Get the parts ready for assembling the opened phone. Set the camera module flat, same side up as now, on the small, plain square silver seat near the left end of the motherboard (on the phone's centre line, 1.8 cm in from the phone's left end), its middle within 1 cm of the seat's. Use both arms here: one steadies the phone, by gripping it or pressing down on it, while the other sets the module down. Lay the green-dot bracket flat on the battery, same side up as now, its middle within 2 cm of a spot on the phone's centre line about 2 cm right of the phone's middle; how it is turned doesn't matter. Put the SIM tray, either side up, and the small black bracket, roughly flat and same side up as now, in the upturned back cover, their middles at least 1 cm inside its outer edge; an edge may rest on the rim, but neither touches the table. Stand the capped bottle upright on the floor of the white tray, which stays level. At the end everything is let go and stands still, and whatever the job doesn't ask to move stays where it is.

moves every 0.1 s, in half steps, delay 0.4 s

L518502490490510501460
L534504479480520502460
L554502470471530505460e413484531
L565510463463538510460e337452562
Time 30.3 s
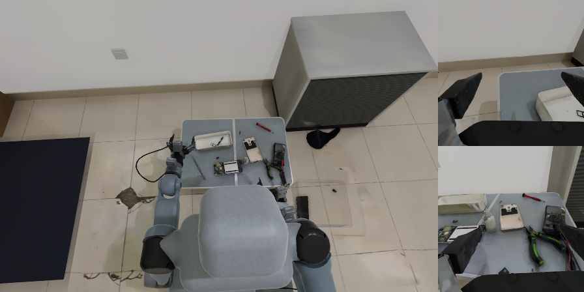C567 R549773327473529592596505526102e583718176 L451768385512528595599499487101e436764222

L575518459462542516460
L573526458463544522469
L573542451460548527484e300298687
L563544454462546531494e378306695
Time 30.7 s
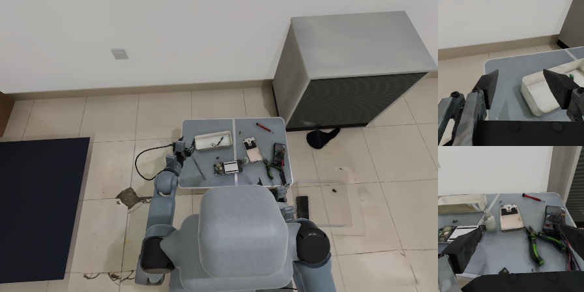C567 R549773327473529592596505526102e583718176 L459771379526546585596496472056e423759228

L560546457465544535500e441314699
L559550454464548539500e485304714
L548552457468546541500e517294713
L531556461470544545500e548296704
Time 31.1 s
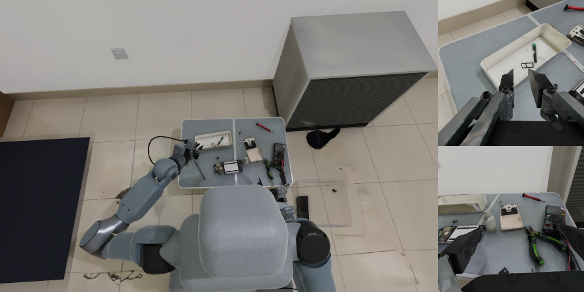C567 R549773327473529592596505526102e583718176 L474776371541566563586495449020e384735251

L510548473478536543500e557324667
L490538486484528537500e557356625
L476518504494514525500e535416561
L482504510501502510500
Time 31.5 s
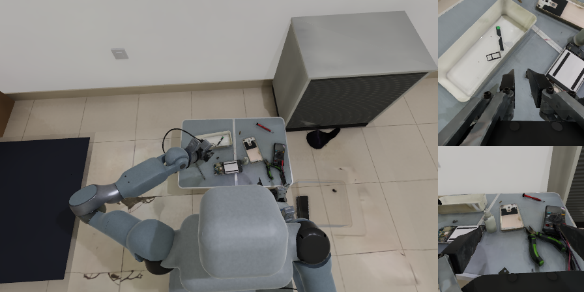C567 R549773327473529592596505526102e583718176 L491783362544582536569495428018e380709283

L493504500
hold
hold
hold
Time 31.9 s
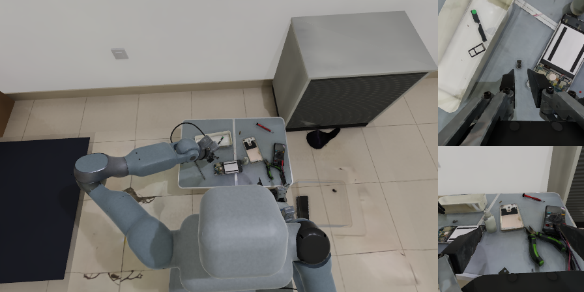C567 R549773327473529592596505526102e583718176 L492789359533592523558499418018e388688304

L506524499498506499500
L510548499498510499500
L510558504
L509552508e533490534
L508534510e533476534
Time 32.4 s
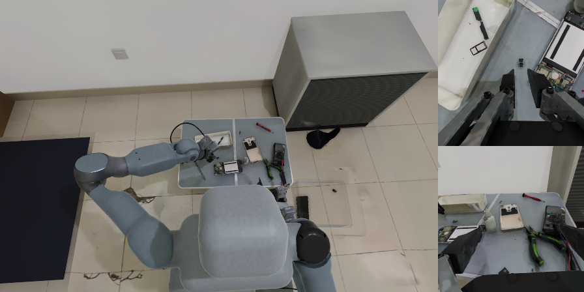C567 R549773327473529592596505526102e583718176 L492789359533592523557500418018e388688304

L496522510
L493514507501500503481
L490514501501500503482e516474517
L491512495499500502490e519466519
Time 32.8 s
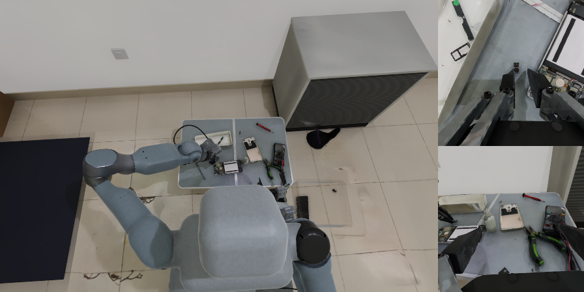C567 R549773327473529592596505526102e583718176 L496799359535592520554498416018e392689309

L489510495
L489494495
L491478495
L497464498e507450504
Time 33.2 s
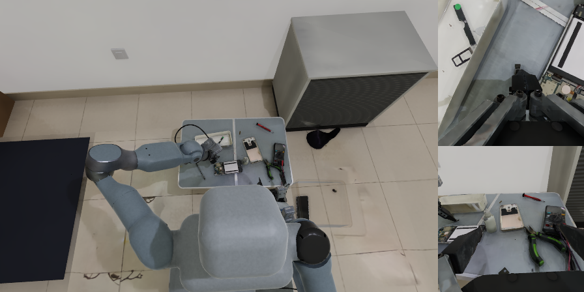C567 R549773327473529592596505526102e583718176 L496800361535591522554499416000e395685312

L502458504e512442507
L499474506
L497492501
hold
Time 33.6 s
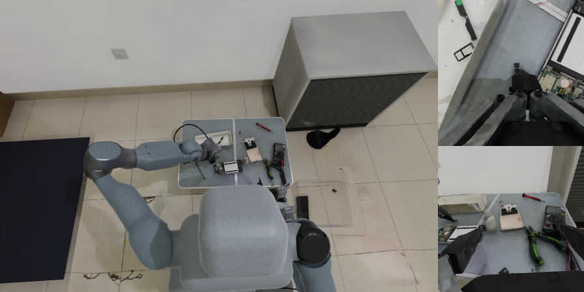C567 R549773327473529592596505526102e583718176 L495798360534592520554499416000e396681312

hold
hold
L493490493500500500518
L482484487500500500518
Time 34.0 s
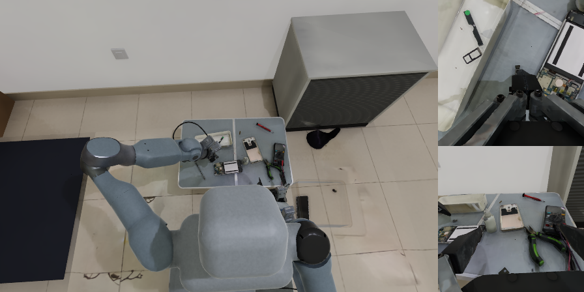C567 R549773327473529592596505526102e583718176 L495794361533592521554500416000e397674313

L481484486500500500515
L484488488500500500505e501462494
L491494492e510466504
L494496499
hold
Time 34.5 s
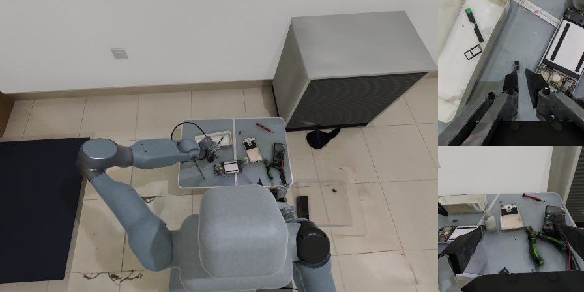C567 R549773327473529592596505526102e583718176 L493792359534592521554499416015e396673311

hold
hold
hold
L506522509499496502505
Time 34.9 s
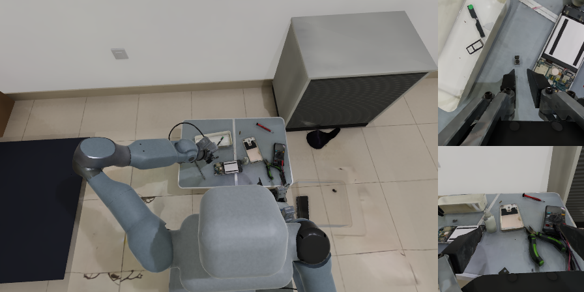C567 R549773327473529592596505526102e583718176 L491790358534592521554500416017e396669311

L511544516499492502505
L513550517500494500500
L509542515
L506530513e523508519
L504522509e519502514
L498512503501500503478
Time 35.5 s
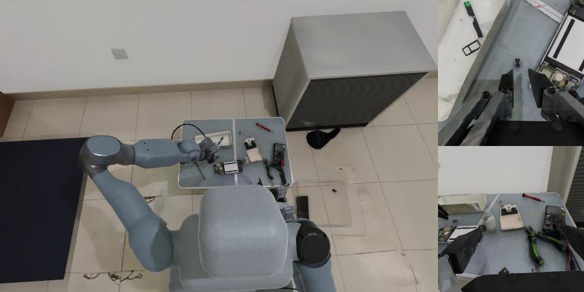C567 R549773327473529592596505526102e583718176 L493795360533592521556499417021e399671314

L500500500500500500478
L500500500500500500486
L500498500500500500493
L499500502500500500493
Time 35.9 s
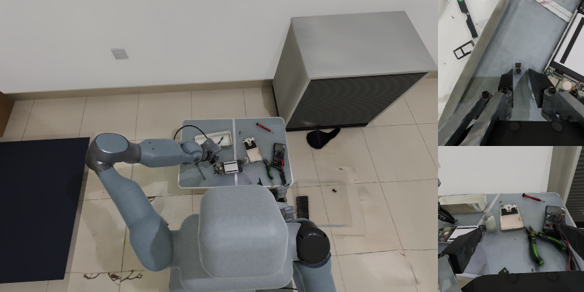C567 R549773327473529592596505526102e583718176 L495800361533592522557499418018e402673317

L499500502500500500493
hold
hold
hold
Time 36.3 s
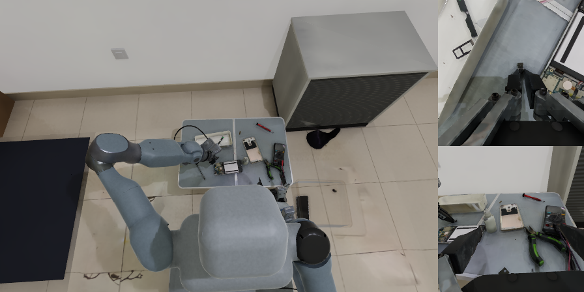C567 R549773327473529592596505526102e583718176 L495800361533592521557499418008e402673317

L499482502
L499466502
L503458502
L506462499
L504478498
L504490498e506484501
L502498497e507488504
hold
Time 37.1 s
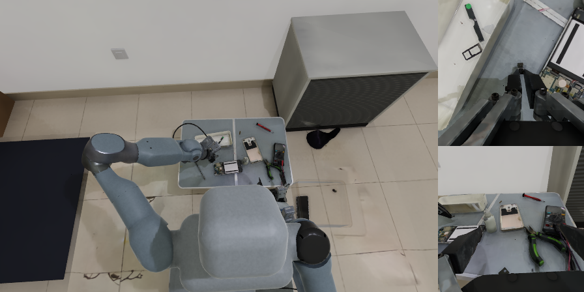C567 R549773327473529592596505526102e583718176 L494795361532592522557499418008e401670315

L500502496
L502502497
hold
hold
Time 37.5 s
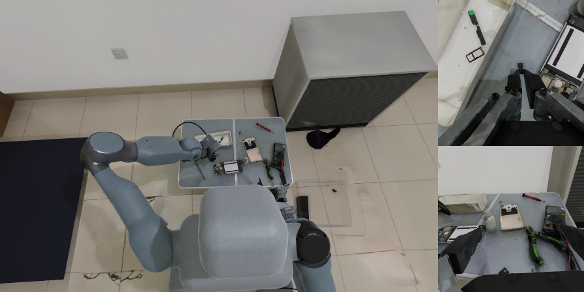C567 R549773327473529592596505526102e583718177 L494792361533592522557499418008e401668315

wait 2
R481512507489490498460 L495496471
R461524514479480496460 L485490444
R437526527470468491460e582554565 L481486420
R422532534465460485460e597584602 L481484413
R412528540465456481460 L487488429
R411528541466458479472 L493492451502500501493
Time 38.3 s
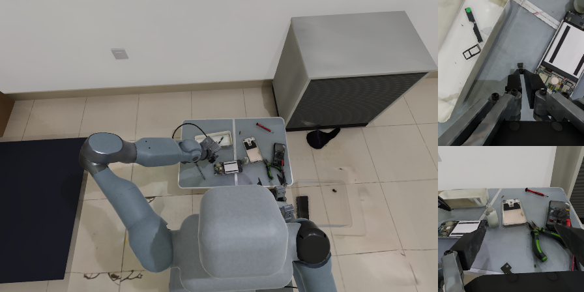C567 R548775327471533590596506528093e584718177 L494792360533592522557499418008e400668315

R419522540474462482487 L495494481
R436528531480462476500 L498496492
R460530520485472479500e613420755 L498498503e509484505
R478522517488480481500e553436681 L500498504e512482507
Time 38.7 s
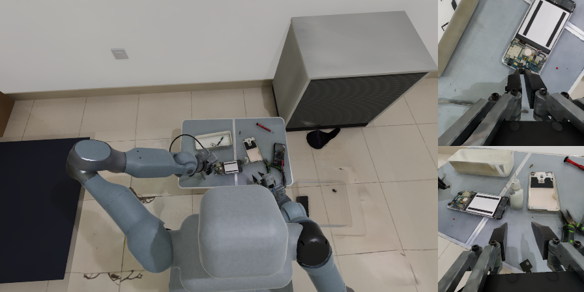C567 R533785330455562564585509552030e605733202 L490790343533592521557499418008e393666308

R494510513496490488500
R496500507
hold
R503502499
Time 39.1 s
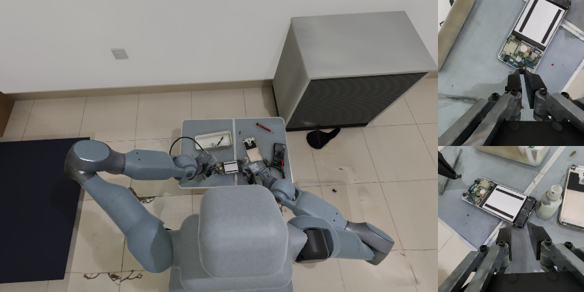C567 R521789334451575544574509567023e633728250 L490790341532592522557500418008e393665307

R503504499
hold
hold
hold
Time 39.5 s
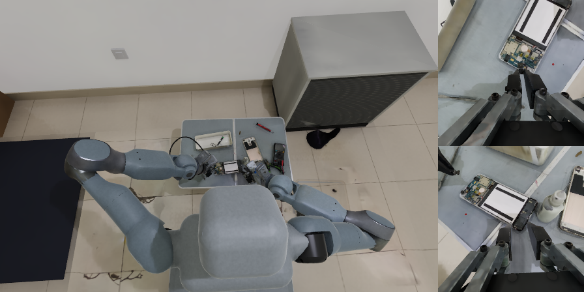C567 R521789335452577542572507569023e635725259 L490789342532592522557500418008e393664308

hold
R488518516 L503508502
R476536532 L507516507
R474540531 L508522510
R482534522 L512522512
R491526506e501492524 L512522512
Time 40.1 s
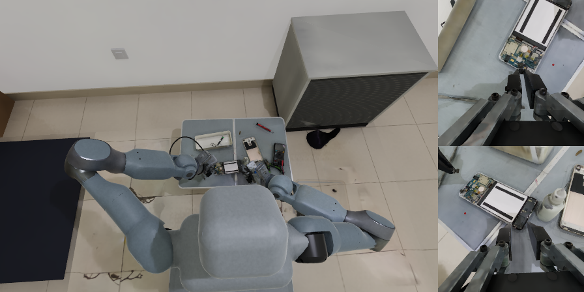C567 R521790336452577542572507569023e635726260 L490789342532592522557500418008e394664308

R499520497e510476525 L510522511
R505512496 L506520509
R504508498 L505518508
R504508498e507482519 L501516506
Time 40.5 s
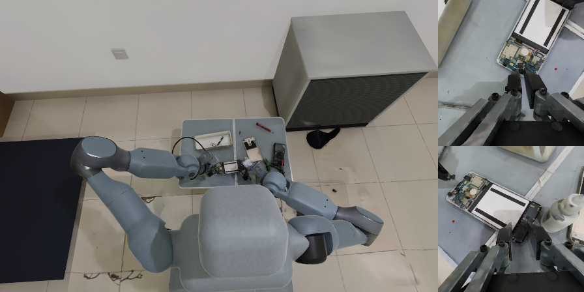C567 R517797340453578542572507569023e631731264 L492793343532592522557500418008e396666311

R504508498e510476522 L501514506
R505508496 L501508503500500500514
R505508496 L499504502500500500514
R505508496 L499502502500500500512
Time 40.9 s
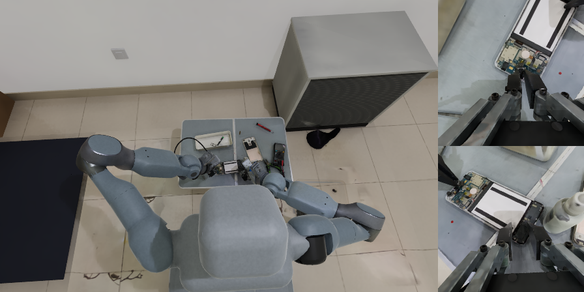C567 R516798341452577542572507569023e632728267 L493797344532592522557500418008e399669313

R503508495e507478523
R502498497e508472529 L497492501
R501486498 L497482498
R511470486 L488464493
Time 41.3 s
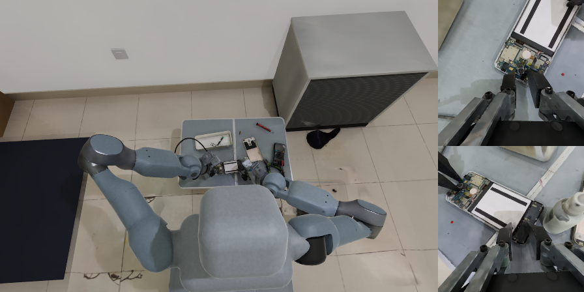C567 R517798341452577542572507569022e633726270 L494798344532592522557500418018e399670314

R519454477 L483454485
R518456478e528440496 L485460486
R512464481e522448502 L491470488
R504478490 L495486492
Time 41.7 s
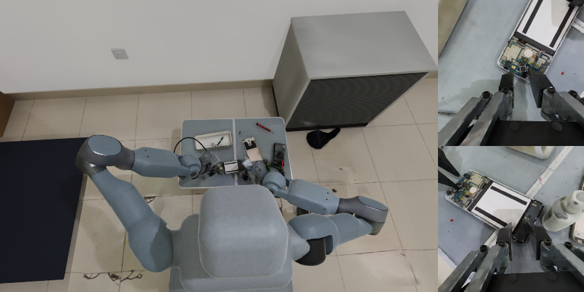C567 R517798340453578541572507569022e634723272 L493797344532592522557500418020e398669313

R498488496 L498496496
R496492500
R496492500
R496494502
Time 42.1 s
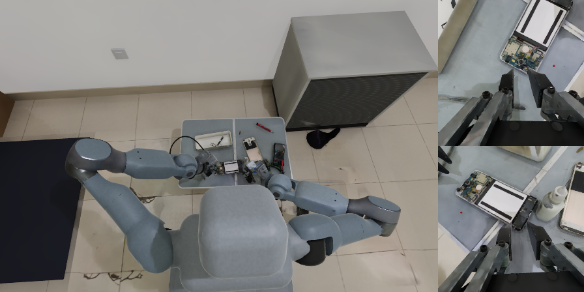C567 R521791336453578541572507569022e638714271 L490789342532592522557500418020e394664308

R496494502
R499496502
hold
hold
hold
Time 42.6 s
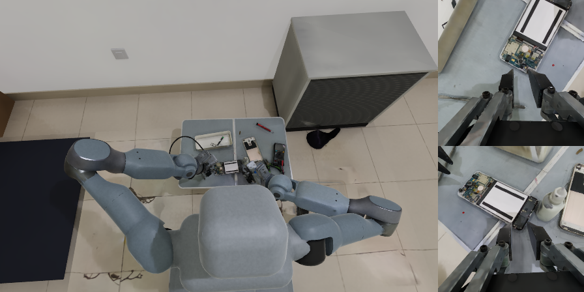C567 R521791335453578541572507569022e639714271 L490789342532592522557500418020e394664308

hold
R524492503 L504482524500494500500
R548484506 L509464546500488500500
R583474511 L518460596503480499500
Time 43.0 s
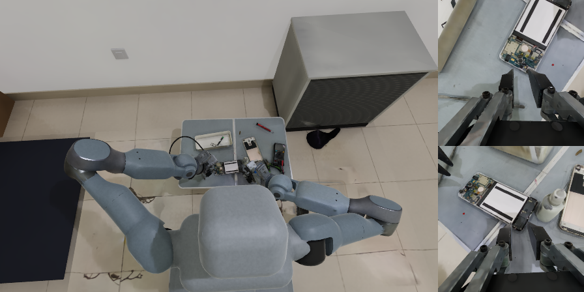C567 R521790336452577542572507569022e639712271 L490789342532592522557500418020e394663308

R599466514 L524468625504474500500
R615464519 L525484642504470500500
R617462520 L524498640503472499500
R619466520 L519510625503474499500
R618466519 L516514608503478499500
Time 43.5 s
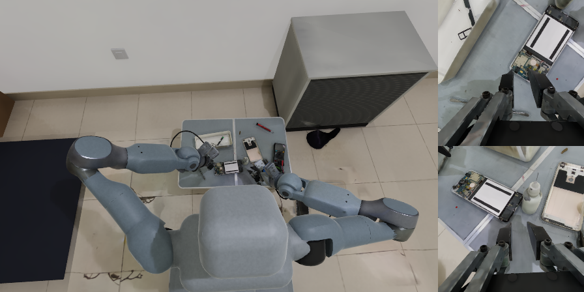C567 R532787336452577541571508569022e643700265 L492784352530592524565498424020e397662310

R602472518 L511516573502484501500
R588476517 L507514554502488501500
R561482512 L505508526
R544488508e493466493 L500502512
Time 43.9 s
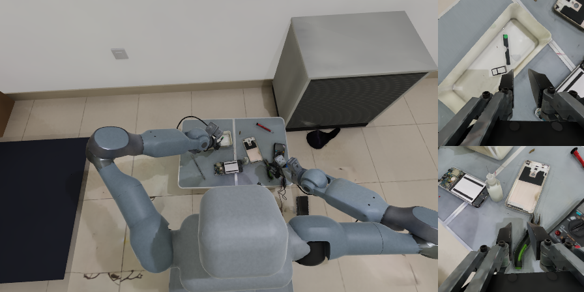C567 R554779339451577541571508570022e646677254 L497784377525592530578499437020e408664319

R520494505e496480500 Le508488502
R509500501 Le508488502
hold
hold
